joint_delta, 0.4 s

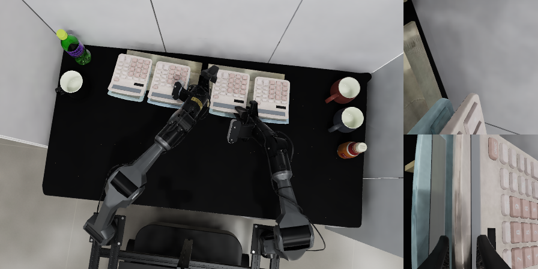R joints 10 96 -74 38 33 -110, 438 -142 175, 58 48 -66, 77 -7 63, 15. L joints -38 127 -118 24 28 -117, 542 -40 172, 78 -35 -52, 47 -21 85, 99. Camera 192 -39 1394, 13 1 -99, 7 -100 0

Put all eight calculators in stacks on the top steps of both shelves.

R503500504490499509515 L499509499497515499501
